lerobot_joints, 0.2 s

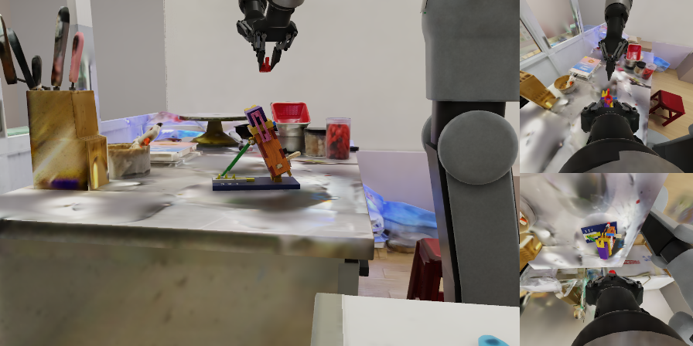R joints -119 -59 66 87 -92 2 63, 459 -49 309, -20 67 -72, -98 -14 14, 0. L joints 111 43 -63 -121 -103 15 9, 433 13 280, 29 -66 -70, -91 -42 1, 24. Camera 256 1110 236, 17 -97 -18, -99 -17 0
{"right_j1.pos": -118.8, "right_j2.pos": -58.9, "right_j3.pos": 65.7, "right_j4.pos": 87.4, "right_j5.pos": -92.5, "right_j6.pos": 1.5, "right_j7.pos": 62.6, "right_grip.pos": 0, "left_j1.pos": 111.1, "left_j2.pos": 43.2, "left_j3.pos": -63.1, "left_j4.pos": -120.8, "left_j5.pos": -102.6, "left_j6.pos": 15.1, "left_j7.pos": 9.1, "left_grip.pos": 24}

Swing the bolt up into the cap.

{"right_j1.pos": -116.8, "right_j2.pos": -56.7, "right_j3.pos": 63.8, "right_j4.pos": 92.0, "right_j5.pos": -88.4, "right_j6.pos": 7.9, "right_j7.pos": 57.5, "right_grip.pos": 0, "left_j1.pos": 112.1, "left_j2.pos": 44.1, "left_j3.pos": -63.9, "left_j4.pos": -120.4, "left_j5.pos": -107.3, "left_j6.pos": 15.4, "left_j7.pos": 6.7, "left_grip.pos": 0}
